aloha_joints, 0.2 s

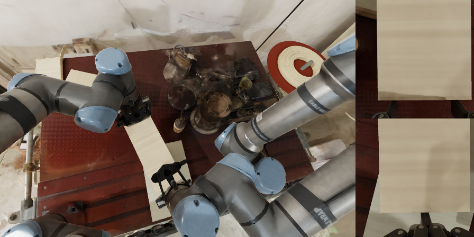R joints 25 -66 -139 -66 83 99, 33 -44 121, 12 4 -99, 27 -96 0, 0. L joints -116 -93 -118 -64 85 139, 323 37 112, -12 -4 -99, -27 96 0, 72. Camera 83 -1 748, 30 -19 -93, -24 -96 12
[-2.018, -1.628, -2.060, -1.115, 1.490, 2.421, 0.82, 0.434, -1.152, -2.424, -1.153, 1.454, 1.729, 0.01]

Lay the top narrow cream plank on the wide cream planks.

[-2.074, -1.631, -2.076, -1.105, 1.487, 2.417, 0.81, 0.497, -1.166, -2.429, -1.154, 1.450, 1.845, 0.00]
